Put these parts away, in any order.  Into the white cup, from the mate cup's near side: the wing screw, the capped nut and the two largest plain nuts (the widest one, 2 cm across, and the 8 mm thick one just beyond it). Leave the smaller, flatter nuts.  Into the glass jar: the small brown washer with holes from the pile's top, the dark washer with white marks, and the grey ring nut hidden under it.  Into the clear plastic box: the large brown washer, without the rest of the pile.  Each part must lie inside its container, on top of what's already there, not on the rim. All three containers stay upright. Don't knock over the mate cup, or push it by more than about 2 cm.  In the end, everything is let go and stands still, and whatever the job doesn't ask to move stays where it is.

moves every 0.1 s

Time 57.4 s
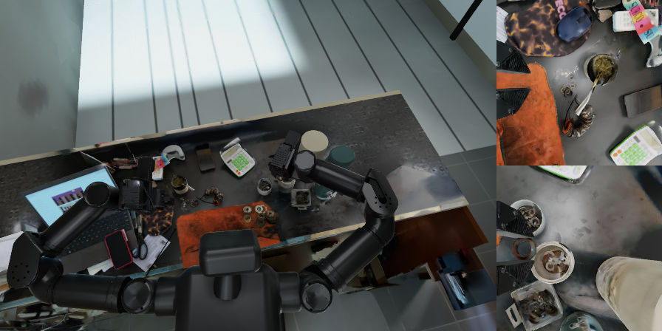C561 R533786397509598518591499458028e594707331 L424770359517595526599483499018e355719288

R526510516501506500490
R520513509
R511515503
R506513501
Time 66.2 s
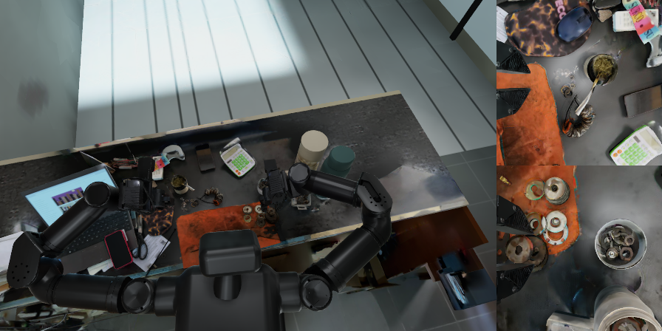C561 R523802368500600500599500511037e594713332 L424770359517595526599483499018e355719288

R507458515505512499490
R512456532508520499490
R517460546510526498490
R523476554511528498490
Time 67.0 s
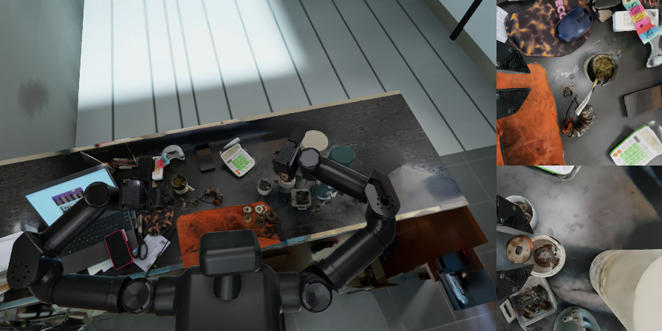C561 R538785400509598518589500455037e595708330 L424770359517595526599483499018e355719288

R519514512
R512515504
R507514502
R503511500
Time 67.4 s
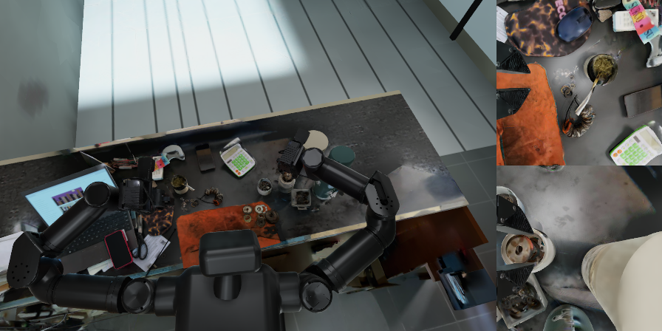C561 R542790402509598518589500454037e595710330 L424770359517595526599483499018e355719288

R502510500
R501507501
R501505501
R501503501500500499514
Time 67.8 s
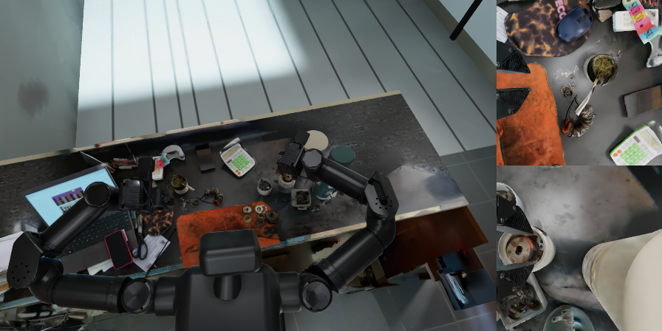C561 R542792402509598518589500454037e595710330 L424770359517595526599483499018e355719288

R501502501500500499507
R501502501
R501502501
R501502501
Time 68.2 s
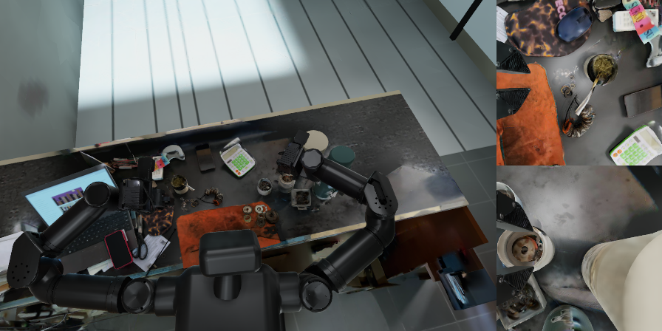C561 R542792402510598518589500454043e595710330 L424770359517595526599483499018e355719288

hold
hold
hold
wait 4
R500493498
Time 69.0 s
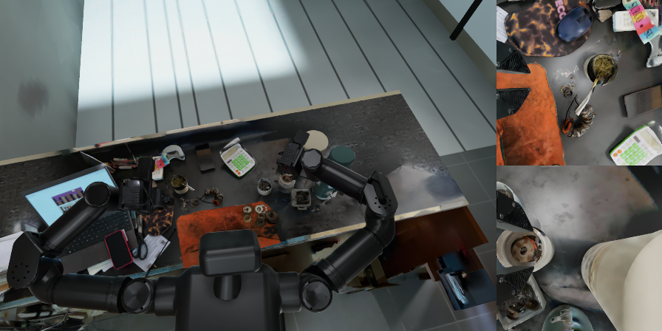C561 R543792403510598518589499454043e595710331 L424770359517595526599483499018e355719288

R500486497
R497482479500500501500
R493482463499500502500
R478489450496500504511
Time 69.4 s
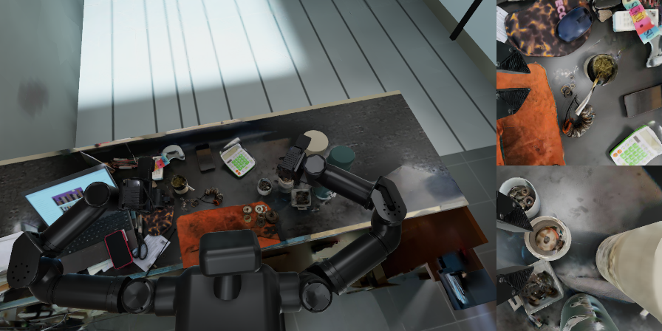C561 R542788394510598516588499453043e599709326 L424770359517595526599483499018e355719288

R464494447494499505511
R460507448493498505513
R462517452493499505508
R471531462493499504500
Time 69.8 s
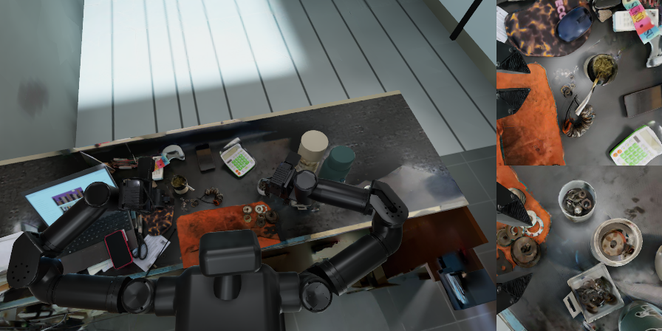C561 R528792371502600505588500452057e600711325 L424770359517595526599483499018e355719288

R481540473494498503500
R490538484496499502500
R494532489e498521504
R497520494e500518502
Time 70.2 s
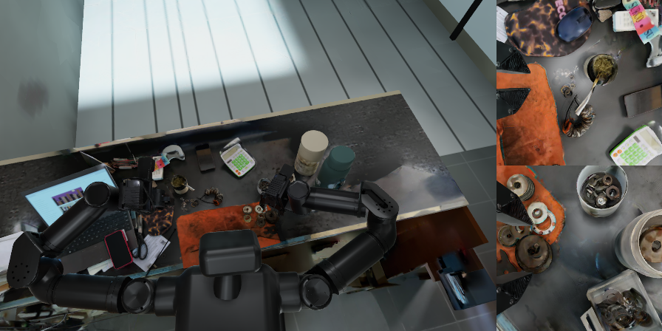C561 R524805366501600501588500453058e598717328 L424770359517595526599483499018e355719288

R497513494
R498505499
hold
hold
